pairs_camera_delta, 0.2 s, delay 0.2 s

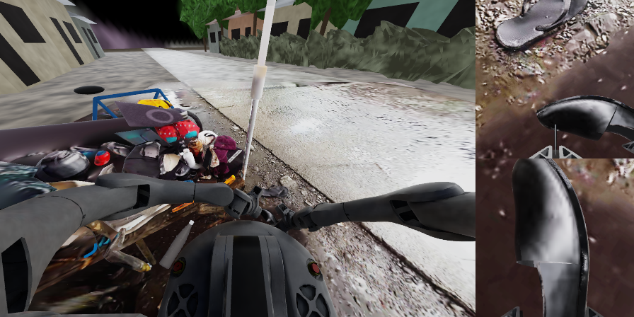R 237 415 845, -20 49 85, 84 -36 40, 38. L 108 280 752, 32 38 87, 78 41 -47, 1. Base. Camera 967, 0 -75 -66

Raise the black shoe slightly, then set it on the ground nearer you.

R: position x=-1 y=+15 z=-7 rotation rx=+0.4 ry=-2.0 rz=-1.5 grip=-11 | L: position x=-16 y=-21 z=-40 rotation rx=-0.7 ry=-1.1 rz=-0.3 grip=-1 | base forward=+0 left=+0 turn_left=+0.0
